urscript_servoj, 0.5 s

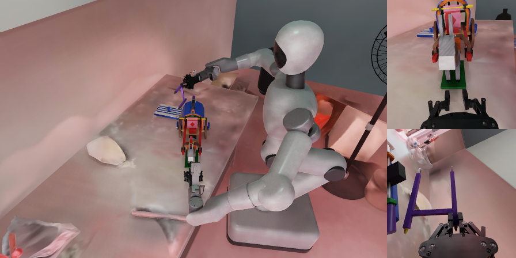R joints 56 71 -71 -84 7 -45 -4, 540 -211 291, 58 81 7, 25 -26 93, 10. L joints -56 54 91 -54 -74 -34 -73, 436 223 64, 16 -96 -24, -99 -15 -3, 24. Camera 349 975 1016, 8 -74 -66, -99 -11 0
servoj([0.9741, 1.2309, -1.2378, -1.4641, 0.1226, -0.7862, -0.0688]) # right
rq_move(220) # right
servoj([-0.9717, 0.9461, 1.5852, -0.9463, -1.2915, -0.5878, -1.2813]) # left
rq_move(167) # left

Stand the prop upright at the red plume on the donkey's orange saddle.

servoj([1.0364, 1.1174, -1.1922, -1.4468, -0.1436, -0.8299, -0.1334]) # right
rq_move(255) # right
servoj([-0.9717, 0.9438, 1.5852, -0.9443, -1.2927, -0.5887, -1.2830]) # left
rq_move(169) # left
